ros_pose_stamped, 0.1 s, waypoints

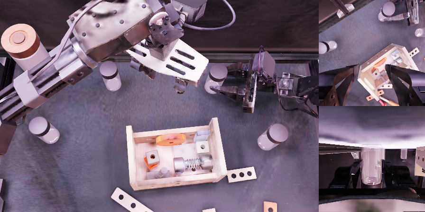R 344 -140 44, 23 94 -25, -97 23 0, 35. L 250 -6 233, 8 -13 -99, -51 -86 7, 52. Camera -6 5 752, 36 0 -93, 0 -100 0
right_pose: {position: {x: 0.3437, y: -0.1404, z: 0.0438}, orientation: {x: -0.488, y: 0.622, z: 0.381, w: 0.480}}
right_gripper: {position: 0.0349}
left_pose: {position: {x: 0.2496, y: -0.0061, z: 0.2326}, orientation: {x: 0.962, y: -0.260, z: 0.058, w: 0.054}}
left_gripper: {position: 0.0520}

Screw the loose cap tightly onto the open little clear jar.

right_pose: {position: {x: 0.3446, y: -0.1417, z: 0.0436}, orientation: {x: -0.488, y: 0.622, z: 0.379, w: 0.481}}
right_gripper: {position: 0.0524}
left_pose: {position: {x: 0.2499, y: -0.0062, z: 0.2320}, orientation: {x: 0.963, y: -0.259, z: 0.059, w: 0.053}}
left_gripper: {position: 0.0528}
